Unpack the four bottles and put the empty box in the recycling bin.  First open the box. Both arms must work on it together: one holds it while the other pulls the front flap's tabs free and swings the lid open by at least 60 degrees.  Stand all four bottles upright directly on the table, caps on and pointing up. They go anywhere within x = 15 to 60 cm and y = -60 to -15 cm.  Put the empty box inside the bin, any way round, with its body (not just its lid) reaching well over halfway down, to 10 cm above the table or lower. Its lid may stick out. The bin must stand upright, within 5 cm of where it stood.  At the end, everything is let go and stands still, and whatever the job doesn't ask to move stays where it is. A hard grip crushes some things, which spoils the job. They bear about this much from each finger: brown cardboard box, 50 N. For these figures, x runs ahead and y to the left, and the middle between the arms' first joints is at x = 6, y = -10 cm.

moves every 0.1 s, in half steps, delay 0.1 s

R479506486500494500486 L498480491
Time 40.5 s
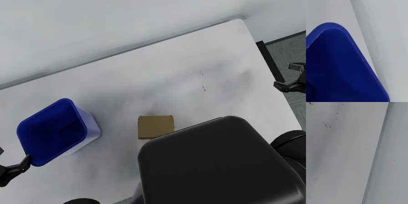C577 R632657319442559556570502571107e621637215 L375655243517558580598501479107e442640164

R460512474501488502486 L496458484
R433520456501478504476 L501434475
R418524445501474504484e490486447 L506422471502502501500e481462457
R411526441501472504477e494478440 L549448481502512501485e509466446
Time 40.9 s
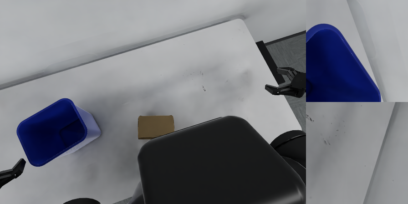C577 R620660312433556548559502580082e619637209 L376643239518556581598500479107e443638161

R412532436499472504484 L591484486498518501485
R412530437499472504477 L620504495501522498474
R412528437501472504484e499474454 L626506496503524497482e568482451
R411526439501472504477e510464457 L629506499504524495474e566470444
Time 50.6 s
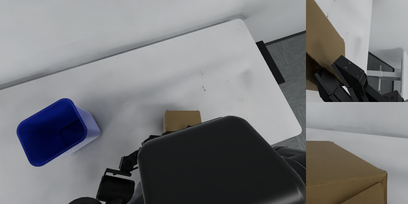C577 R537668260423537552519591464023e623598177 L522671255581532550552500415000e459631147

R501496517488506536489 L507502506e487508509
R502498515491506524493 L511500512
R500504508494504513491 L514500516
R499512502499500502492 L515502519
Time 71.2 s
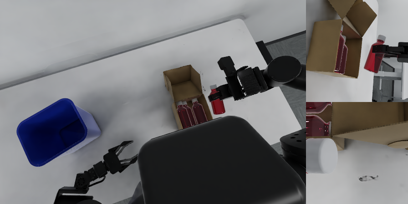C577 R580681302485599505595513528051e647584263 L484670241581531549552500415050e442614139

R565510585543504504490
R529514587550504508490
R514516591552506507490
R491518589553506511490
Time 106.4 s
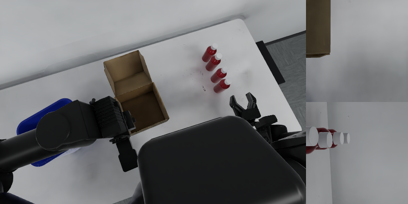C577 R605680302482511598598500518071e644612249 L471641260501600498408500462005e398596219

L382428498504490501497
L381436493504490501497
L378452482504488501497
L379464474504488501497
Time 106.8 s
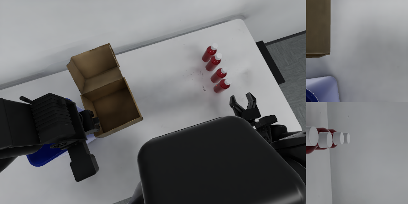C577 R605680302482511598598500518071e644612249 L447629257501600500410500457005e393582196

L376482462501488502497
L375494456500490500497
L375502450498490499497
L374504447498488499497
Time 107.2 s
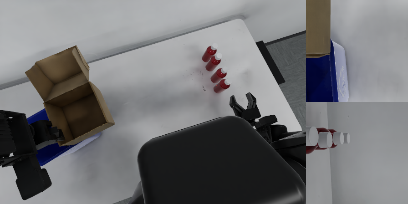C577 R605680302482511598598500518071e644612249 L422627249501600500412501453005e397573177

L374506447499488502497e526456451
L374506447499488502497e520460466
L397504454498490501497
L426504468498494499497
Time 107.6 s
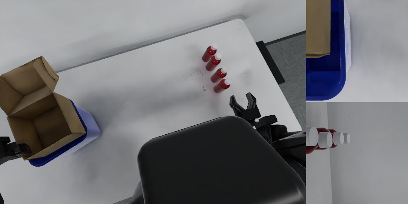C577 R605680302482511598598500518071e644612249 L398627239500600500415500447005e400567169

L463502483
L489502495
hold
hold
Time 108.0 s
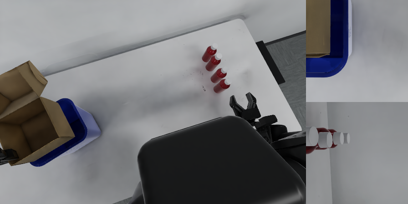C577 R605680302482511598598500518071e644612249 L393628237500600500416500446005e401567169

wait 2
L501520502499498502497
L503540503
L510566503497500503497
L510586503496500505497
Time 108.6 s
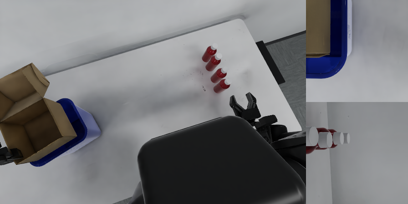C577 R605680302482511598598500518071e644612249 L393636237498600499416497445005e400569169

L513592499
L511588499497500503497
L508574500
L510562501498502501497
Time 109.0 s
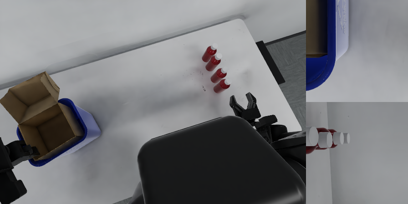C577 R605680302482511598598500518071e644612249 L394654238495600498417495445005e399572171

L506558500
L507558498495502503497
L505556497495500503497
L506550500
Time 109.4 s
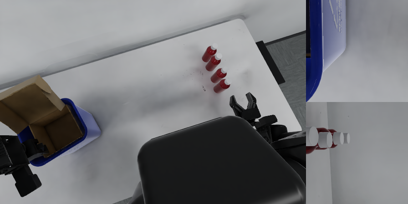C577 R605680302482511598598500518071e644612249 L395665238492600496416492446005e398575173

L504546501498500501497e492504523
L499544502e491504524
L502536501
L500526500498500501497
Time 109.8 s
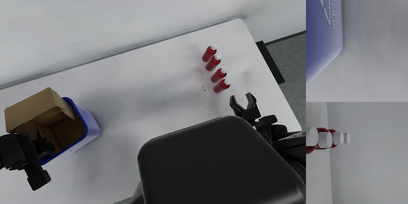C577 R605680302482511598598500518071e644612249 L395673239492600496417491446005e397576177

L501514498498500501514
L501506498498500499512
L500502500500500500508
hold
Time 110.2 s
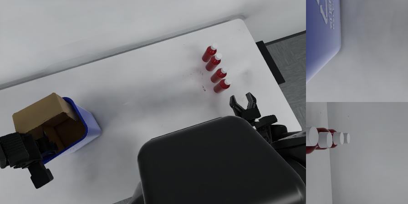C577 R605680302482511598598500518071e644612249 L395675239491599495417490446015e396577178

hold
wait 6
L502486501
L504470501
L507442506
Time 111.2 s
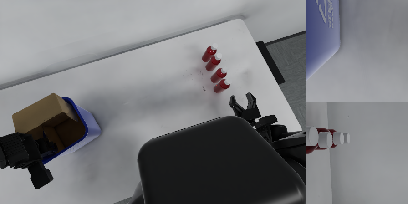C577 R605680302482511598598500518071e644612249 L395672238491599494416489446015e397576177

L507424506
L503404505
L500390500
L476398481502500501519
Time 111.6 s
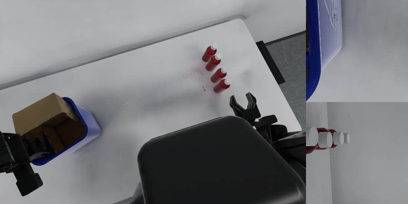C577 R605680302482511598598500518071e644612249 L396654238491599493416489446015e399571172

L457412463502500501519
L453436462502498501524e520462473
L461456468502498501514e516468480
L477480479499498502508
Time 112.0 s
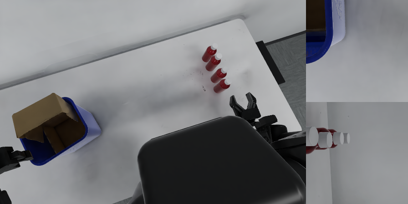C577 R605680302482511598598500518071e644612249 L389641230492599494416490447043e402566167

L491494495
hold
hold
hold
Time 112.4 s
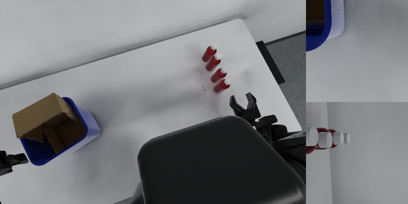C577 R605680302482511598598500518071e644612249 L388640229492599494417490446045e402565166

hold
hold
hold
hold
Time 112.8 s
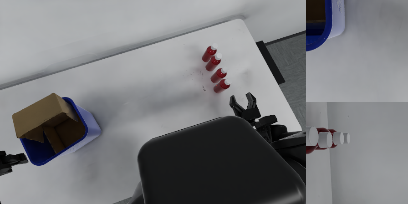C577 R605680302482511598598500518071e644612249 L388640230491599494417490446045e402565166

hold
hold
hold
hold
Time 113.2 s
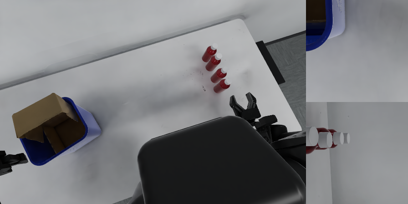C577 R605680302482511598598500518071e644612249 L388640230491599494417490446045e402565166

hold
hold
hold
hold
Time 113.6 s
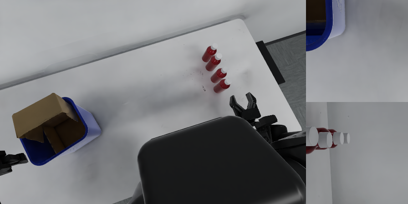C577 R605680302482511598598500518071e644612249 L388640230491599494417490446045e402565166

done
